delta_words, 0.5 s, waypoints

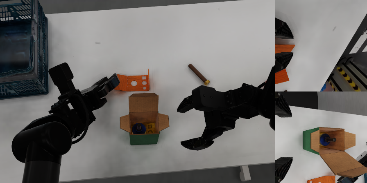R 123 811 238, -58 81 -3, -5 1 100, 84. L -86 866 408, 37 57 73, 81 -58 4, 30. Camera 905, 0 92 39, 100 0 0

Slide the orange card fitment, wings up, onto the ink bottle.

R right 0 tipaway 0 close 1 L right 15 down 10 away 8 tipnear 1 close 4
